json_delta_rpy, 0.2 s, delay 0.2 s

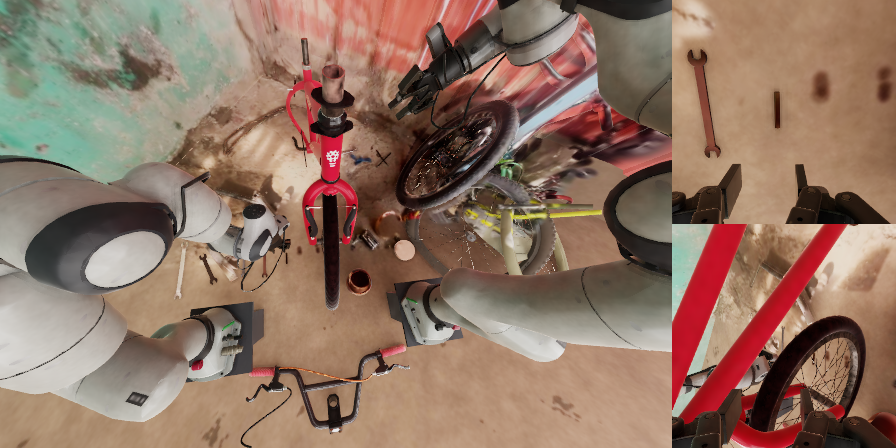R 569 -270 690, -12 70 -70, 5 -70 -71, 50. L 285 189 199, -18 0 -98, 0 -100 0, 46. Camera 102 -11 1106, 30 -9 -95, -12 -99 6

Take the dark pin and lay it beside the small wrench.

{"done": true}
